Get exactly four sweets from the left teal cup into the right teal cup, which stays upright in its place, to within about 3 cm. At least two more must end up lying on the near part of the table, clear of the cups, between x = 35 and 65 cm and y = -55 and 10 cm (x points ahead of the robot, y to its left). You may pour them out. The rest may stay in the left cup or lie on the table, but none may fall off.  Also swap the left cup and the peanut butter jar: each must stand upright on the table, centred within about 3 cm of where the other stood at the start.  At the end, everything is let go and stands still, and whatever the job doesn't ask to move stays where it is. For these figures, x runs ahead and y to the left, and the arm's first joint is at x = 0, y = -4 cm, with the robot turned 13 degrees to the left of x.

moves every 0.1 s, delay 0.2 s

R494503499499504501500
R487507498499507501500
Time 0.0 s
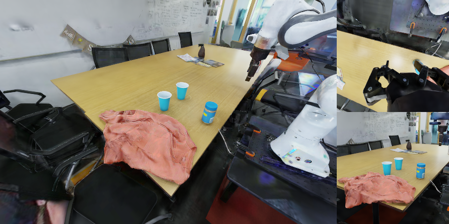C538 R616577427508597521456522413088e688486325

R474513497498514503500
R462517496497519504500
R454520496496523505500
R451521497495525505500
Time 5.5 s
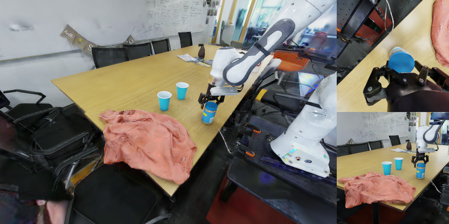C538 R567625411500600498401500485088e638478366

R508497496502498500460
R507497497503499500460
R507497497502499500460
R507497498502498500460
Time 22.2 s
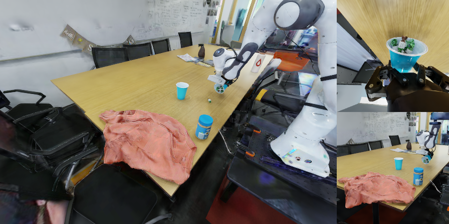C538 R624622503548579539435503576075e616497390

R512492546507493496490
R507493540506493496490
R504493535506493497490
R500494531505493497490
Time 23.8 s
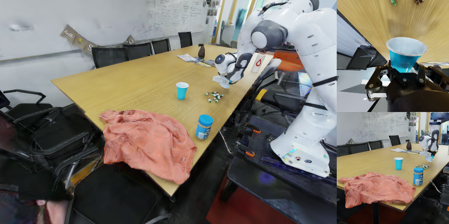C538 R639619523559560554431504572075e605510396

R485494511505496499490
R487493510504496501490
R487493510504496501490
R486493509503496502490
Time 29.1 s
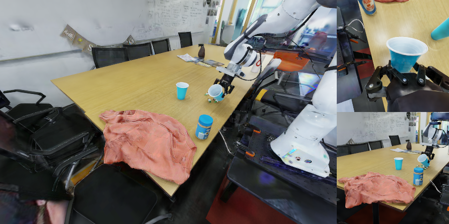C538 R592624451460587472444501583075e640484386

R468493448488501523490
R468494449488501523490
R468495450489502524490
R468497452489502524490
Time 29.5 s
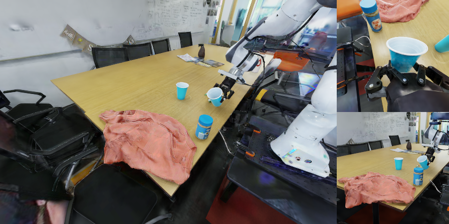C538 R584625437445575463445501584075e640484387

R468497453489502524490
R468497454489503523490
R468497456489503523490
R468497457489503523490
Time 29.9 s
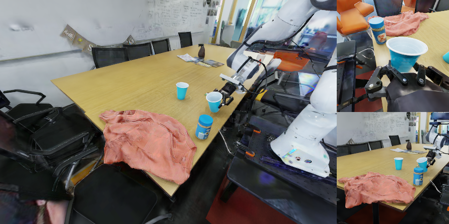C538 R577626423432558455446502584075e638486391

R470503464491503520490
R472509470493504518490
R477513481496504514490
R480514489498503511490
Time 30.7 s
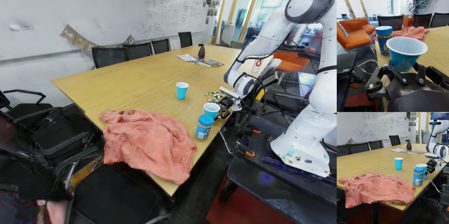C538 R568634407422537449446503584075e632496402

R489505505502503504490
R489505505502503504490
R489505505502503504514
R489505505502503504514
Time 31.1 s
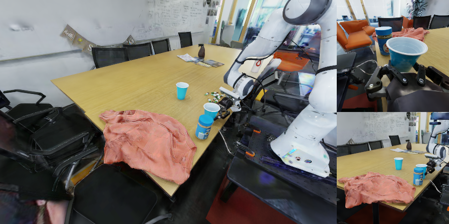C538 R568634407422536449446503584075e632497403

R489505505501504503514
R489504504501504504508
R489500504502503504500
R489497504502503504500
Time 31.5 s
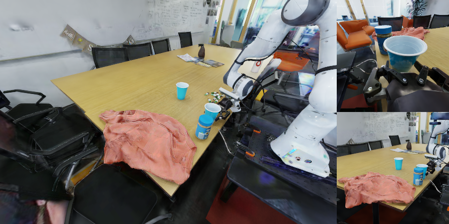C538 R568636407422536449447504585089e631498404

R489495505502503504500
R489494504502503504500
R490494504502503504500
R490494504502503504500
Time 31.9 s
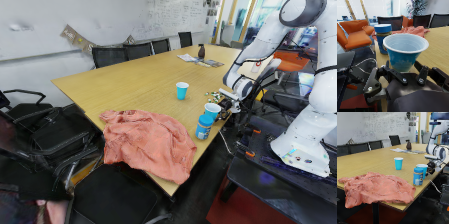C538 R568637407422536449447504585089e631499405

R490494504502503504500
R495491507502503504500
R501487510502503504500
R513480516502503504500
R523473520502502503500
R527454519505500498500
R526436515507498493500
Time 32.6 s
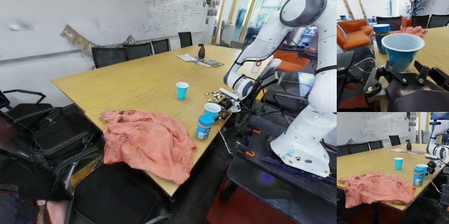C538 R570636411421536451449502586089e633497403

R518420507510497486500
R512411499513497481500
R506430492510498485500
R501440482511499484500
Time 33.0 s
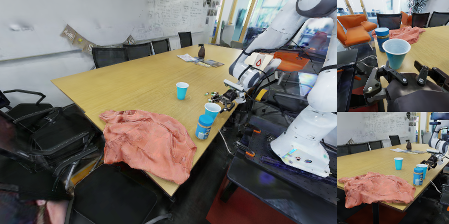C538 R577622419426548452446501584089e640487392

R501453475512498483500
R498467468513498480500
R492472463515497478500
R488480458516497478500
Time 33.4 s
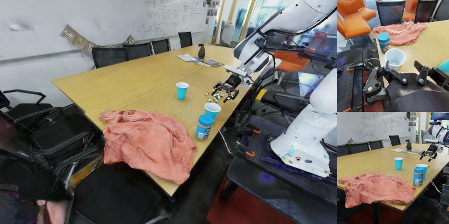C538 R576607417437565457444500583089e649477369

R487487455517497478500
R487492455518498478500
R489496456518498478500
R489497457518498478500
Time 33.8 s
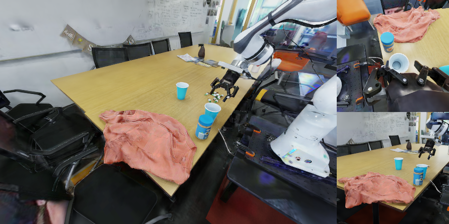C538 R570603406456584467440500580089e653474352

R489498459518498478500
R490498462517498479500
R491498467516498481500
R493498475512499485500
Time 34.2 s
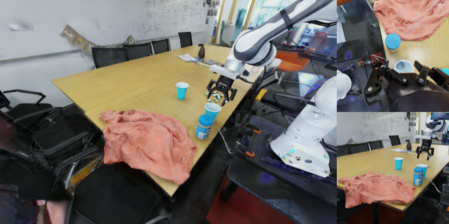C538 R565603394478596482437500577089e655475342

R494499483510500487500
R496501488508500489500
R497502490506500490500
R498503490505500491500
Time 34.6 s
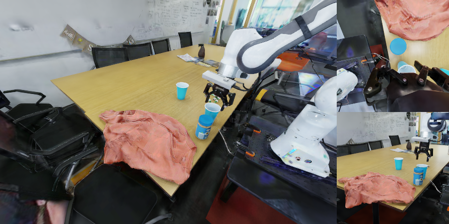C538 R562603386491599495435498576089e654476337

R499502493502500493500
R501504496501501494500
R502506498500501495500
R503508498499501496500
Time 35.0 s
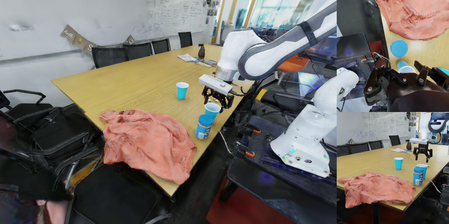C538 R560604384496600500434497575089e652476336

R502510498499501496500
R501508499499500497500
R500506499
R499503500
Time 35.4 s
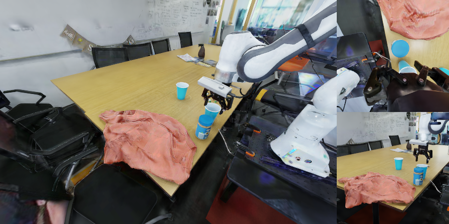C538 R561606384498600500435499576089e651476338

hold
hold
hold
hold
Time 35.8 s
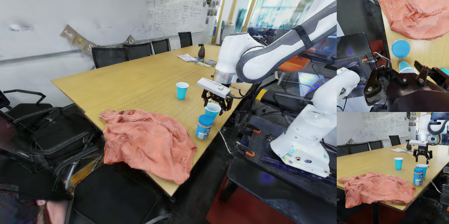C538 R561607383499600499434500575089e650476339

hold
hold
hold
hold
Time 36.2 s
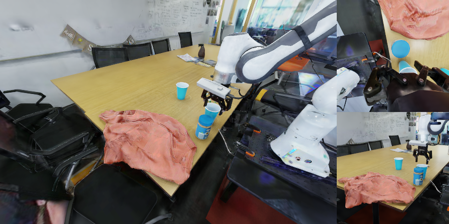C538 R561607384499600499434500576089e649476339

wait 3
R501505499
R501511499
R500523499
R498533500
R495539499
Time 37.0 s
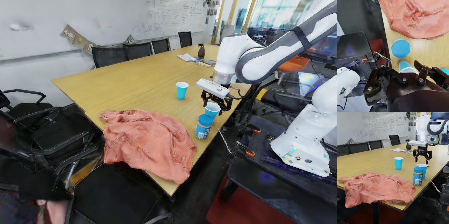C538 R561609383501600499434501576089e647476341

R493541496
R489535491
R486528487
R483519485
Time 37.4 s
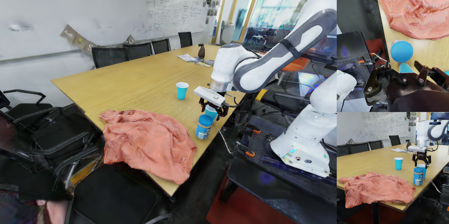C538 R559619383501600500434501575089e641476350

R480513485
R481509487
R483507488
R488506491499501502460
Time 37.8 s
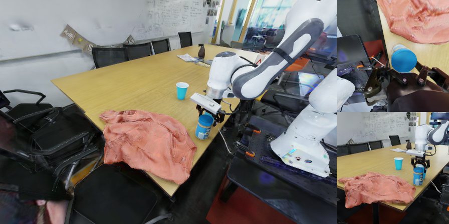C538 R555623379501600500434501575089e637477358

R493505494499500501460
R496504496500500501460
R498503497500500501460
R500500500500500500500
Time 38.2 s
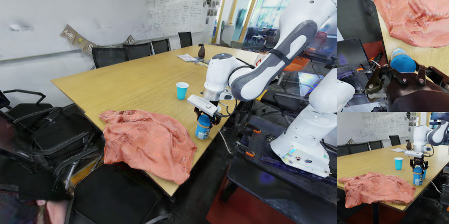C538 R553624378501600499435501576075e635478361

hold
hold
R500500500500500500514
R499494499500500501460
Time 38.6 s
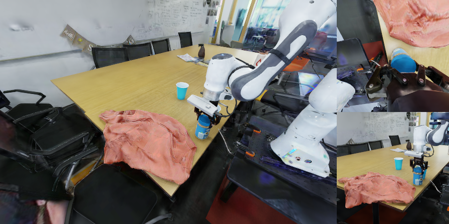C538 R553624378501600500435501576075e635478361

R498488497500500501460
R499475497500500501460
R500462498500499501460
R496455506501497501460
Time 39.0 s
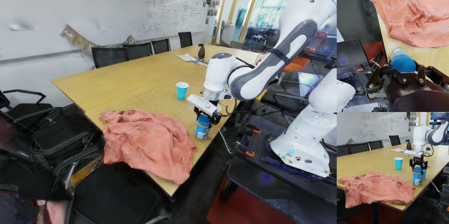C538 R552623377501600498436502577075e636477359

R492453512503495502460
R484464520503493502490
R478475526501492502490
R473486532500491501490
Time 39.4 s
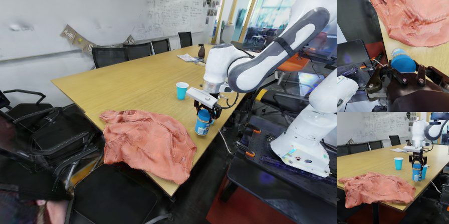C538 R550613380501600500435501576075e638476354

R470493538499490500490
R467497539498490500490
R465500538497490500490
R464500537497489500490
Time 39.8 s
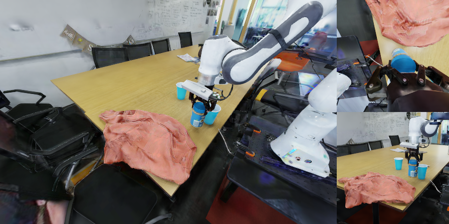C538 R543610389500600502430499571075e637477360

R463500536497489500490
R463499536498488500490
R462498536498488500490
R463498535498488500490
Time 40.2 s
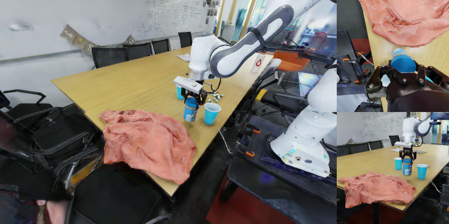C538 R534610401500600501424499566075e631481373

R463499534499488500490
R462499533499488499490
R462499531499488499490
R462499531499488499490
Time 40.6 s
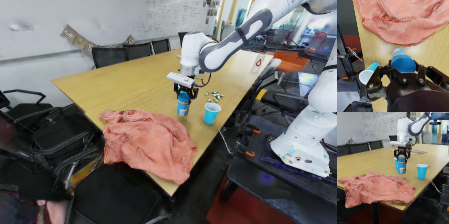C538 R525610413500600500419500559075e626487384

R462499532499488500490
R462499532500488500490
R461498533500487499490
R461498532500487499490
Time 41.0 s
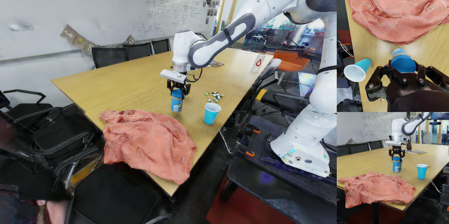C538 R515610423499600499415500553075e620495392

R460498532500487499490
R460499531500487499490
R461501530500488499490
R467509523500489500490
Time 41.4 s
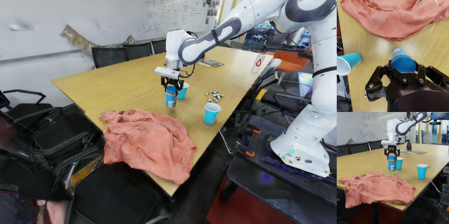C538 R507610434500600499411500546075e614503398

R472516515500490500490
R480523506500492499490
R486525499500493499490
R489521496501494499490
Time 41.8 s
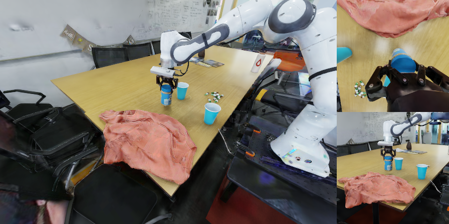C538 R500615442500600499409500541075e608512401

R491515495501494500490
R491508495502494500490
R490505496502495501490
R490502496502495501490
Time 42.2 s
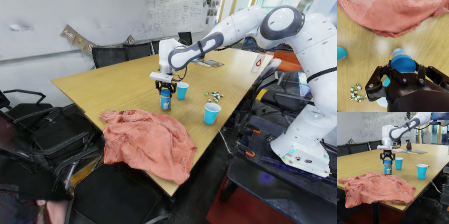C538 R500623442502600497409503541075e606517403

R490501496502495502490
R491501495502495501490
R491501495502495501490
R491501495502495501514
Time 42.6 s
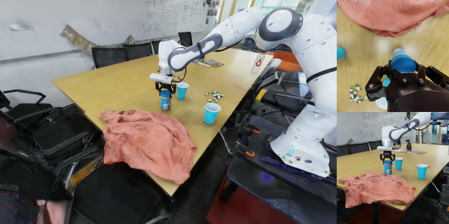C538 R500624442501600497409502541075e605518403

R491501495502495501514
R492501495502495501514
R492501494502495501508
R495496493501495501500
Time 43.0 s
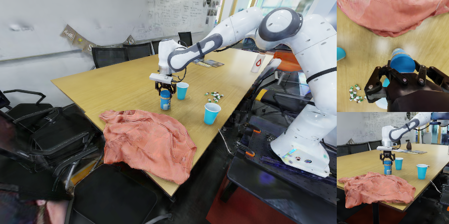C538 R499623443501600498408502540088e605518403

R497489495501496500500
R499475496501496500500
R500462495501496500500
R508457496500495499500
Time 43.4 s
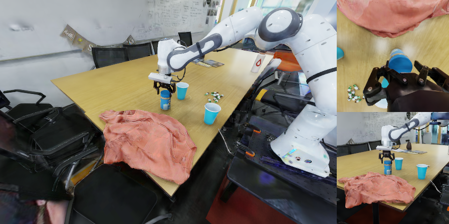C538 R497621443500600499408500539089e605517402

R516457496499493499500
R529470500498490499500
R541483504497488498500
R550495505496486498500
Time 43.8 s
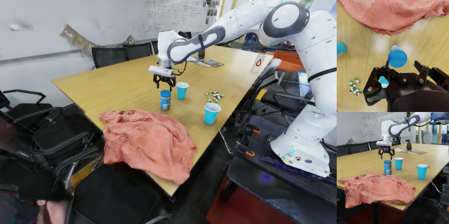C538 R498609446499600503407498536089e607512401

R554500505496486498500
R553501504496485499500
R551500502497485500500
R550499501497485501500
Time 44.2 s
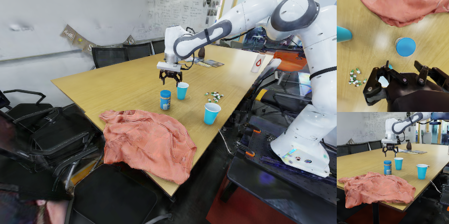C538 R512608455501600502403501524089e615506402

R551498501497485501500
R550498502498485501500
R550498502498485501500
R550499502498485501500
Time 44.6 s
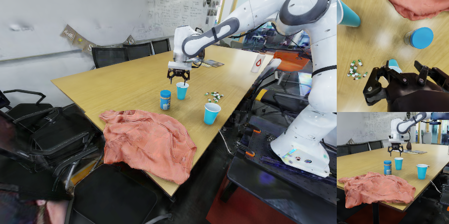C538 R524608461501600501401501513089e622502403

R549499502498486501500
R548499503498486501500
R547499503498486501500
R547499503498485501500
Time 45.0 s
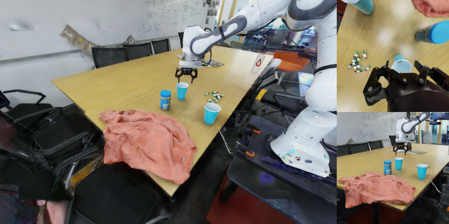C538 R537608467502600501400502500089e628498402

R546499503498485501500
R546498503498485502500
R546498504498486502500
R545498504498486502500
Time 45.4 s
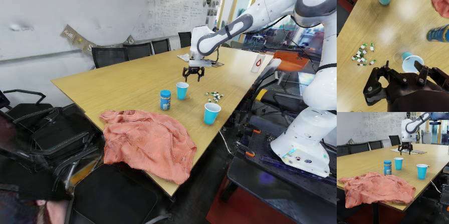C538 R551608474502600501401502487089e634495402

R545499504498486502500
R545499505498486502500
R544499505499486502500
R543499505499486502500
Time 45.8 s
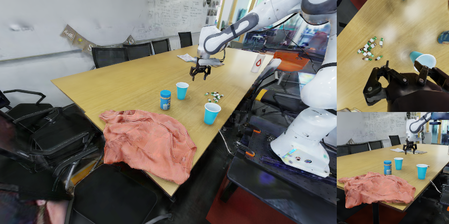C538 R564608480502600500403502475089e640493401

R543499506499485501500
R542499506499486501500
R543499507499486502500
R542499506499486502500
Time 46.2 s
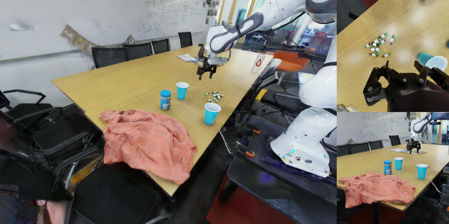C538 R577608487502600500407502463089e645492401

R538500505499487502500
R529500501499490502500
R521505498500492502500
R515509495500493502500
